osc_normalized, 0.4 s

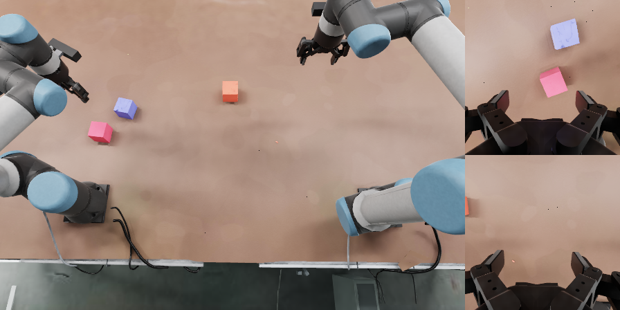R 410 -265 288, 0 0 -100, 2 -100 0, 85. L 323 518 230, -2 3 -100, -48 -88 -2, 85. Camera -158 -18 1060, 32 2 -95, 2 -100 -1

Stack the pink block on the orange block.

[0.001, 0.001, -0.004, 0.000, 0.000, 0.000, -0.99, -0.202, -0.011, -0.494, -0.027, -0.029, 0.391, -1.00]
